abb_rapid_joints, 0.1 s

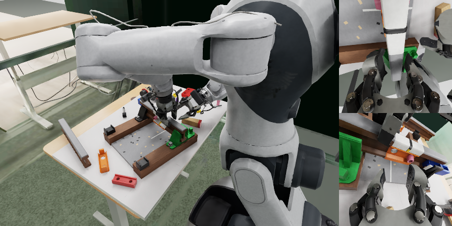R joints -3 -65 -69 -103 -26 46 -41, 294 -20 101, 43 86 -29, 84 -26 47, 44. L joints -4 -62 27 -108 -43 47 -31, 280 58 124, -9 -14 -99, -25 -96 16, 37. Camera -114 660 698, 44 -67 -60, -83 -55 0
T_ROB_R: MoveAbsJ [-2.8,-64.5,-69.5,-102.8,-25.9,46.2,-41.4], vmax, fine, tool0;
T_ROB_R: g_MoveTo 44.3;
T_ROB_L: MoveAbsJ [-3.8,-61.7,26.7,-107.8,-43.2,46.9,-31.5], vmax, fine, tool0;
T_ROB_L: g_MoveTo 36.7;

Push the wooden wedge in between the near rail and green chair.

T_ROB_R: g_MoveTo 44.8;
T_ROB_L: MoveAbsJ [-3.7,-61.7,26.7,-107.9,-43.4,47.0,-31.7], vmax, fine, tool0;
T_ROB_L: g_MoveTo 37.2;
